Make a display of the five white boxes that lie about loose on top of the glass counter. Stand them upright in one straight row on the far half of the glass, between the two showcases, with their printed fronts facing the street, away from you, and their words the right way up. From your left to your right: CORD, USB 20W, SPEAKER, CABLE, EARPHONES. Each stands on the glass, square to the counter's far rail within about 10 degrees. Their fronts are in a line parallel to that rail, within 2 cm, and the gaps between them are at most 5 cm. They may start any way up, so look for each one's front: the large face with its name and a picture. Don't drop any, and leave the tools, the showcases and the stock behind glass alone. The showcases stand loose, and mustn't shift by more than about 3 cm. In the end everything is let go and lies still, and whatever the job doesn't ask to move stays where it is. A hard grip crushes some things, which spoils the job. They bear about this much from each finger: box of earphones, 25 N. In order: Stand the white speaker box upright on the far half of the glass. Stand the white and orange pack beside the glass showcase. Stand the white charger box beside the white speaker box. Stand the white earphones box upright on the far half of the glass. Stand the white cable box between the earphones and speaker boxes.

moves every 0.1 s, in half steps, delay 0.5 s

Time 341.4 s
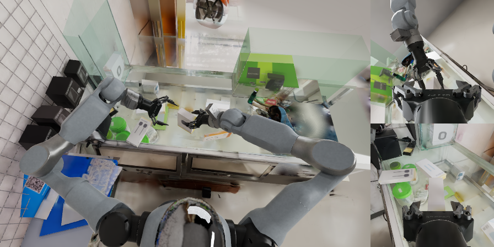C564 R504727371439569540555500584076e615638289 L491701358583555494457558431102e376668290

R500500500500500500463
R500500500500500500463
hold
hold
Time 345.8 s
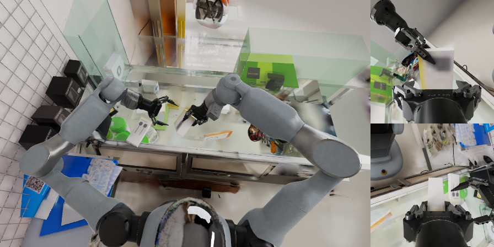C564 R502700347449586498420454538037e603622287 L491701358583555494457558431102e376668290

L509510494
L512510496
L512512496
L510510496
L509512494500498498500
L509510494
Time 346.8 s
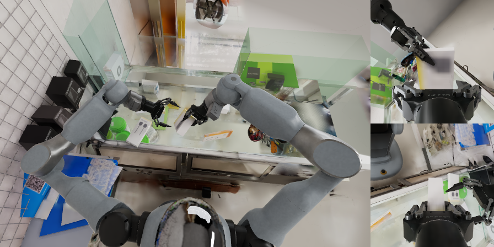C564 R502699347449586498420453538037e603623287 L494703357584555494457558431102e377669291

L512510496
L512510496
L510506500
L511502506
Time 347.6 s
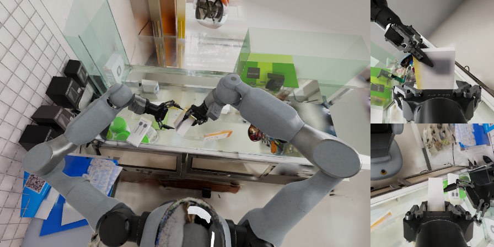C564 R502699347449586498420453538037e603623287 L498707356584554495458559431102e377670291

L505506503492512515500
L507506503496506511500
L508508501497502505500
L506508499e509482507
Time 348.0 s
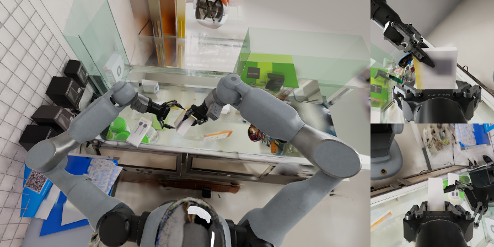C564 R502699347449586498420453538037e603623287 L500707357583556493456557431102e379669294

L508508497e507482503
L508508497
L509510494
L511510494
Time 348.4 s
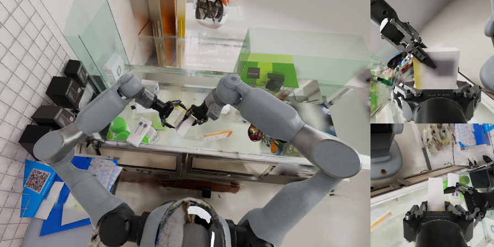C564 R502699347449586498420453538037e603623287 L502709356576563483445549432102e385666301

L512512496
L514512496
L508508497
L504504497
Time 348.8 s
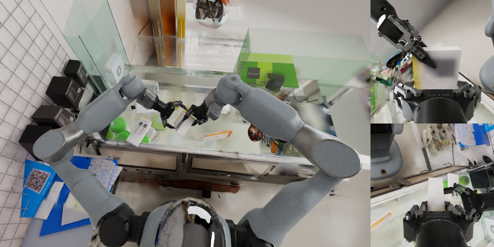C564 R502699347449586498420453538037e603623287 L503710356576563483445548432102e386664302

hold
hold
hold
hold
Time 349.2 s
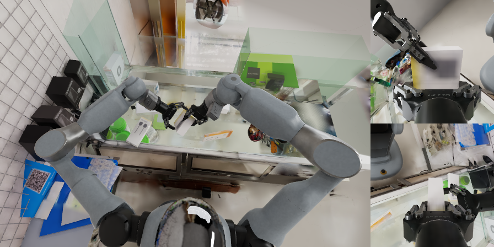C564 R502699347449586498420453538037e603623287 L505712355576563483444548432102e387664302

hold
L500502500500500502460
L500500500500500502460
L500500500500500500460
L500500500500502500460
L500500500500502500460
hold
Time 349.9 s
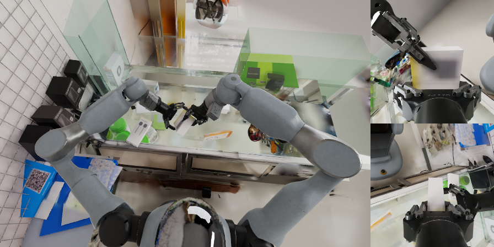C564 R502699347449586498420453538037e603623287 L505712355576563483444548432102e387664302

hold
hold
hold
R500498500500500500540
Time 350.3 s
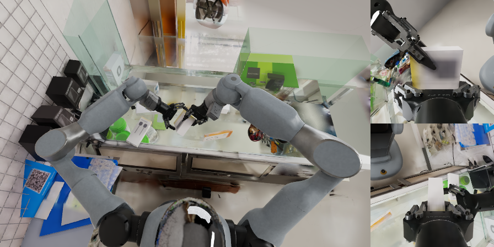C564 R502699347449586498420453538037e603623287 L505713355575563483444548432100e387664303

R502498500500500500540
R508488501500500500536
R517478503500500500517
R530454507e522508488
R538440508e526508484
R524456508
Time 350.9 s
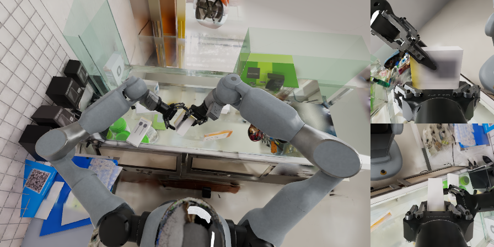C564 R502699347449586498420453538039e603623287 L505713355575564482444548433100e387664303

R528460508
R539450504500502500500
R551466512494510503500 L502500512497492496490e495492493
R557498513486516502500 L502502526497484492490e490496489
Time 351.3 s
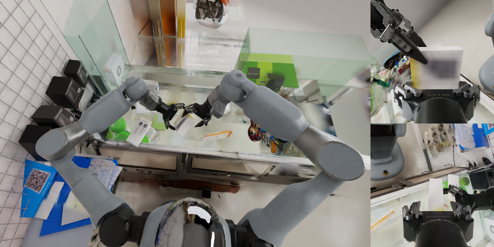C564 R506694347449586497419454537075e606623285 L505713355575564482443548433100e387664303

R561532515480520501500 L499512543494472491490
R561546517480522503500 L500516551492466487490
R557550513480522503500 L500520553492466485490
R555548512480522503500 L501518555492466485490
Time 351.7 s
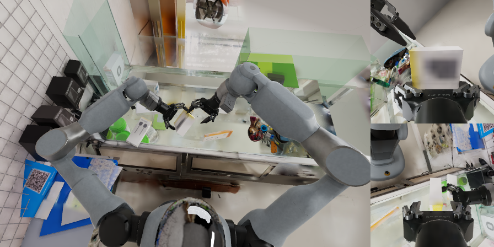C564 R512685347448586497420453538075e609623282 L506713355576563483444548432100e387664303

R548544511482518503500 L501518555492466485490
R548542511484518503500 L499518555492466487490
R542538509486516502500 L498520553490464487490
R540536508486516502500 L498518553492464485490
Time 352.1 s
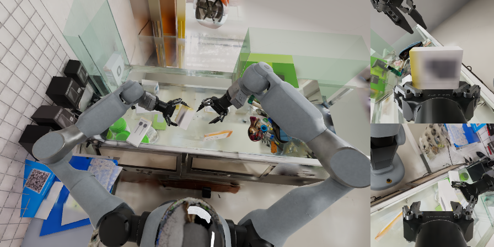C564 R522689349446584493427457553075e613627281 L506714365583556497463549421100e384665300

R537534506486514500500e506504497 L496520553492466485490
R537534506486514500500e504502497 L496520553492466485490
R535530506490512500500 L496516553494466485490
R533528507490512502500 L496516551494466485490
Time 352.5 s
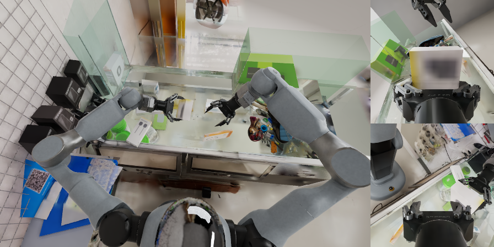C564 R531697351443581490435462566075e617631281 L506716377587547516490547413100e382669297

R533530505488514502500 L494516554492466485490
R533530505488514500500 L494516552492466487490e510496513
R531528505490512500500e502500500 L498516551494466487490e515490518
R531528505490512502500e500498500 L499516547494466487490
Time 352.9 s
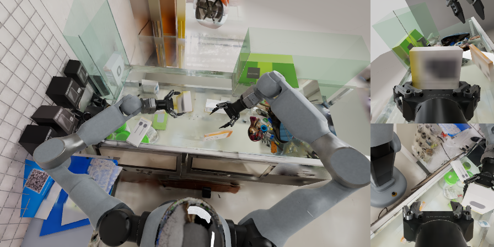C564 R537703352441580488442467575075e619633281 L505719390585539536518542411100e380673296

R533528505490512500500 L497518545494466487490
R531526505492510499500 L495520545492466487490
R533528505490512502500 L497516545494466487490e527496530
R533530505488512502500 L495514545494466487490e534490535
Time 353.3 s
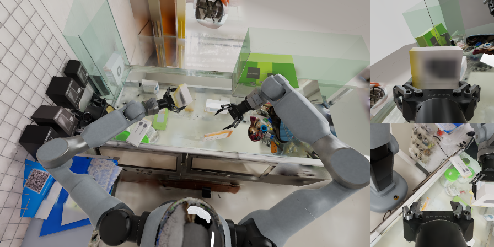C564 R542707353438578488449472581075e621636280 L503722402577532556546534418100e381675298

R535532505488514500500 L495514543494468487490
R533532505490514500500e500504502 L491514546494466487490
R535532505490514502500e500502500 L489516546494464489490
R537532504490512500500 L493512544496466488490e551492542
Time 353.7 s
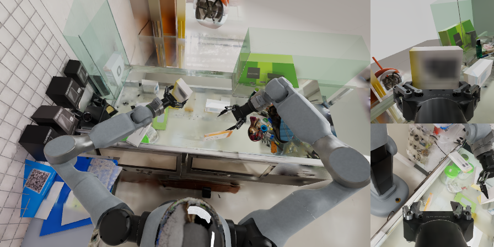C564 R546711354437577488454476585075e621636280 L501724412565528571566526430100e384676301

R535530505490512500500 L492510542496466486490e556486544
R537534502488514502500 L489510542496464488490
R537534504488516502500 L486512541496464488490
R537534504488514500500 L490514538496466488490
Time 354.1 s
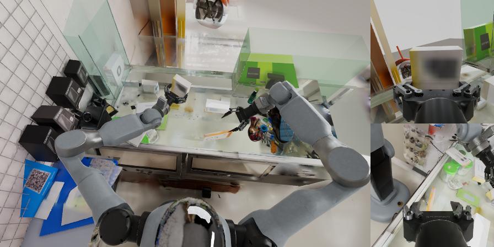C564 R552717355435575487462482591075e623639281 L498728423544526586586514451100e392677309

R524522500492508499500 L494508523499480494490e545482525
R518516499496506499500 L498514514499488496490e538474520
R514512500496506501500e494494503 L492518515500488498490
R514512500496506501500e493492505 L496524513498490498490
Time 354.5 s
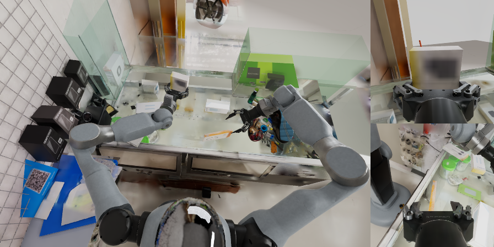C564 R558722356433573488470488595075e623641281 L495730432523526594597504475099e402676316

R512510502 L499518508500494498490
R511506502 L499512504e520484509
R509508503498502498500 L502512500e520476509
R510510500 L502508502
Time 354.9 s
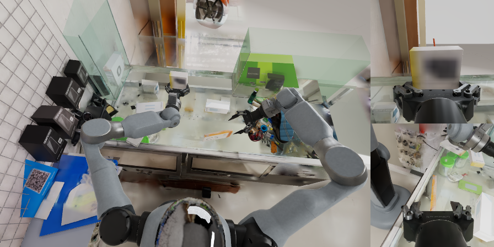C564 R561725356431572488475492597075e624642282 L494732436510527596599498490100e411676321

R510510498496504499500 L502510502
R510508498 L504510499
R510508498 L504514497e517488505
R510510498498502500500 L504512499500500502490e519484507
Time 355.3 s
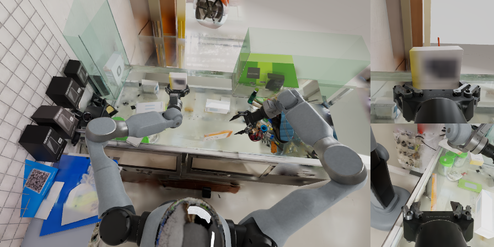C564 R563727356431572489477493597075e623642282 L493736438507528596600496494100e414676323

R510508498e492494503 L504504501
R508506499e492492503
R508504499
R504502501
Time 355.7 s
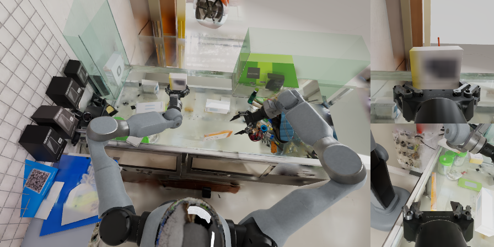C564 R563727357431572489478494597075e623642282 L493738438506527596600497494099e415675324

R504502501
hold
hold
hold
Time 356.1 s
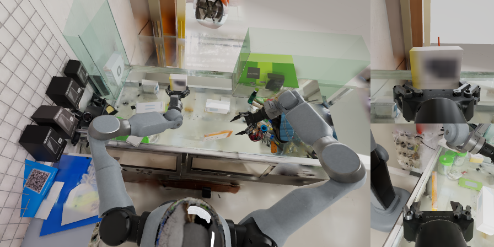C564 R564728356430571489479495598075e623641283 L493739438506527596600497494099e418673324

hold
hold
L500502498
L499504496
L499510496
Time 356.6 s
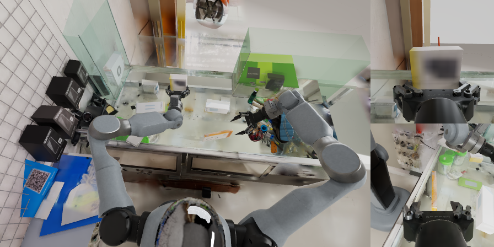C564 R565728357431571489479495598075e623641283 L493739438506527596600498494099e418672325

L500512498e511490504
L500514498e515488506
L502508500
L500508500
L500510500
L500512500
L500514498e513492504
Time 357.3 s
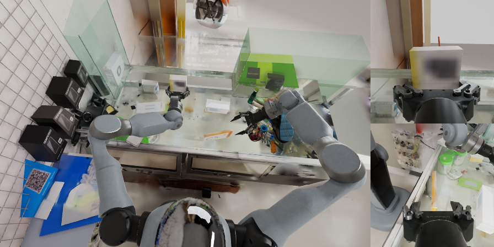C564 R565728357431571489479495598075e623641283 L493741437506527596600498494099e419672325

L500500500
L500500500500500500490
hold
L500504498
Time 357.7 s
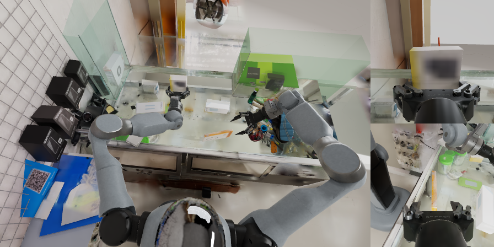C564 R565728357431571489479495598075e623641283 L493741438506526596600498494099e420671325

L500504498
hold
hold
R495504497500502500479 L500502498500500500514
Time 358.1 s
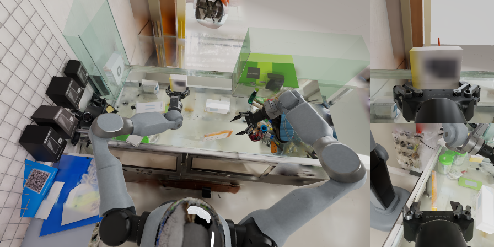C564 R565728357431571489479495598075e623641283 L493741438506526596600497494099e421669326

R491510495500502500479
R489512494500500500485
R489512496 L500502498
R483518495 L499500494
R476526492 L498500490
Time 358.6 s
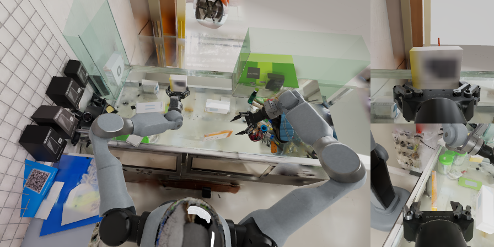C564 R565729357431571489479495598073e623641283 L493741438506526596600497494099e421670326

R472530490 L498496486
R472530490 L497494482
R472530490 L497494478
R472530490 L497494478
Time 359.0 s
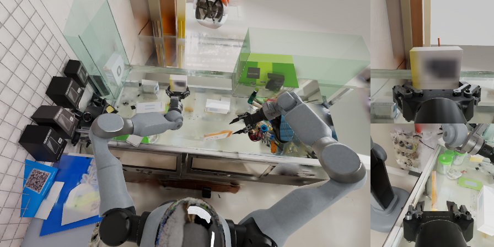C564 R562730356431571490480494598055e623641283 L493741438506526596600497494101e421670326

R472532492 L496496476
R474532492 L498494476
R481524493 L498494472
R487514494 L498492472
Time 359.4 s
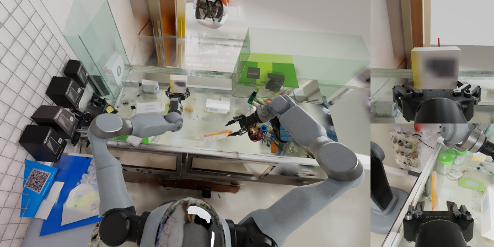C564 R557735355431571490480494598055e622642284 L493740435506526596600497494101e420668325

R491508497 L498494476
R495506497 L498498486
R495506497 L498498488
R495506497 L496496488
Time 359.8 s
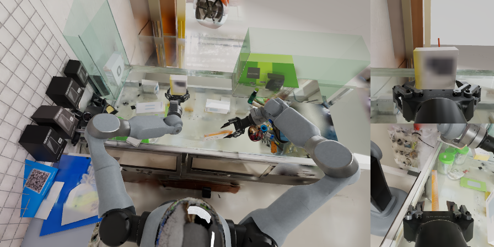C564 R552741354431571490480495598055e620643286 L493739430506526596600497495101e418667324

R495506497 L498496486
R496506499 L496496488e485508494
R496506499 L496498490e485510494
R496506499 L496500490
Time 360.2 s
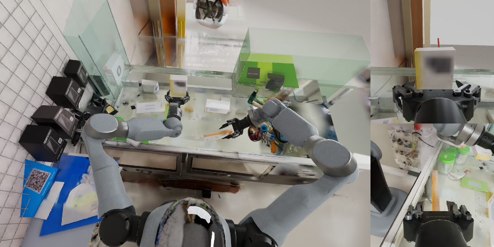C564 R551742354431571490480495598055e620643287 L493738426506526596600497494101e417666323

R496504499 L500500488
R497504496 L499498494
R498502498
hold
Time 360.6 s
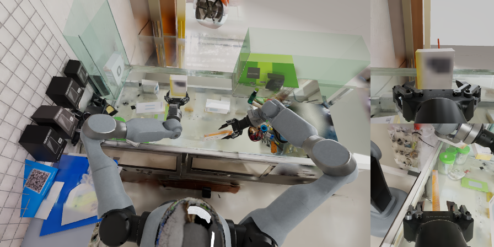C564 R550743354431571490480495598055e620643287 L492737424506525597600497494101e415665323

hold
hold
hold
hold
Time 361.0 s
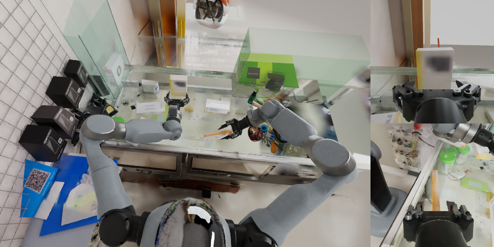C564 R550743354431571490480495598055e620643288 L492737422506526596600497494101e414666322

hold
R500500500500500500460
R500500500500500500460
R500500500500500500460
R500500500500500500474
R500500500500500500484
R500500500500500500484
R500500500500500500484
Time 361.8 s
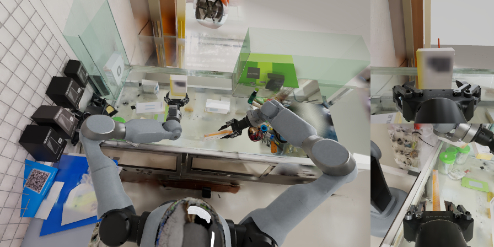C564 R550744354431571489480495598035e620643288 L492737422506526596600497494101e414666322

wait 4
R500488500 L495502493498506502500
R498476500 L490504487499510504500
R491456508506500501490 L478506477497520507500
R486444512511502504490 L478510465494528511500
R470454525523504506490 L465506461494530513500
R457470535532504509490 L477502455494534511500
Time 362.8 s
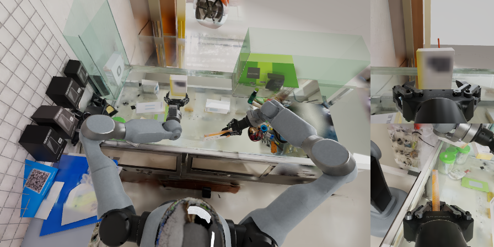C564 R550744354431572489480495598016e620643287 L492737422507526596600497494101e413665322

R447476533534502511490 L471498456492532511500
R445478537536504510490 L471492456492532513500
R445478535538504510490 L473484458492532513500
R445478533538504510490e518514487 L471480460492532511500e440488431
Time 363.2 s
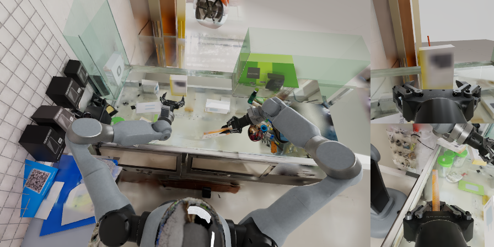C564 R548736356430571494481489598016e620640285 L488738418520529594597503478101e402662315

R445476533536504510490e517520493 L474472464492532511500e449492433
R443478533536504510490 L472470466492530513500
R444480531536504510490 L475460472492528513500
R446480529534504511490 L476458474492528513500
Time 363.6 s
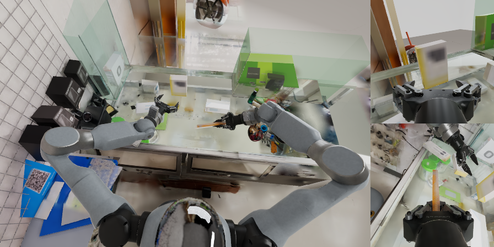C564 R538732365426566515486463592016e623639281 L483737409539537584589510455101e388657302

R448482531534504509490 L476454477492528513500
R448482531536504508490 L477454481490526514500
R446482529536504510490 L479450485490526516500
R448484529536504510490 L482450489492526515500
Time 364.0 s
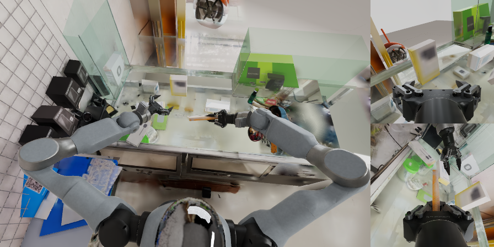C564 R527728373423554535492438578016e625642281 L478731400554546570574513434101e379654290

R450484528536504508490e490542536 L487448494492526515500
R452482528536504508490e486546539 L488450498491526518500
R452482528534504511490 L495448507491526518500
R454484530534504511490 L500448514493526517500e556458544
